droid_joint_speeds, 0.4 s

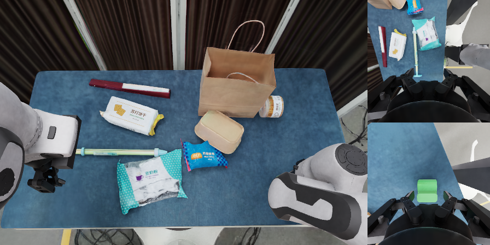R joints -3 -3 -16 -168 -5 165 57, 310 -352 63, -2 0 -100, -89 45 1, 82. L joints 0 -41 0 -154 1 112 45, 328 252 316, 0 2 -100, -100 1 0, 85. Camera 190 -12 869, 39 -1 -92, 0 -100 1

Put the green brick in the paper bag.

[0.02, 0.14, 0.04, 0.03, 0.22, 0.10, -0.17, 0.03, 0.00, 0.00, 0.00, 0.00, 0.00, 0.00, 0.00, 0.00]
